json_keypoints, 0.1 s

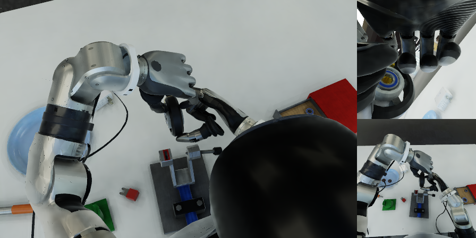R 278 7 162, 7 98 -19, -98 2 -21, 69, tips -13 -51 139, -15 -135 134, 5 -76 88, 19 -80 85, 30 -85 75. L 278 15 203, -1 0 -100, -1 -100 0, 19, tips -1 79 134, -3 112 133, 7 79 84, 22 81 85, 36 82 77. Camera -32 94 714, 48 -14 -86, -27 -96 0
{"right": {"points": [269.8, -110.9, 185.5, 321.1, 5.4, 171.3, 234.3, 7.6, 153.0], "thumb": [-12.7, -50.9, 139.1], "index": [-14.7, -135.4, 134.1], "middle": [5.1, -75.9, 87.6], "ring": [19.2, -79.5, 85.5], "little": [30.4, -85.1, 75.3]}, "left": {"points": [279.1, 14.1, 323.2, 278.0, -5.1, 203.2, 278.4, 34.2, 203.3], "thumb": [-1.1, 79.2, 133.5], "index": [-3.4, 112.1, 133.0], "middle": [6.7, 78.7, 84.4], "ring": [21.6, 81.4, 84.7], "little": [35.6, 81.8, 77.0]}}

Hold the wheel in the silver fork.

{"right": {"points": [269.8, -110.9, 185.5, 311.9, 5.7, 169.4, 243.5, 7.4, 154.9], "thumb": [-12.8, -50.7, 139.1], "index": [-14.7, -135.5, 134.1], "little": [30.4, -85.1, 75.2]}, "left": {"points": [279.1, 14.1, 323.2, 278.1, 4.5, 203.2, 278.3, 24.5, 203.3], "ring": [21.6, 81.3, 84.9]}}
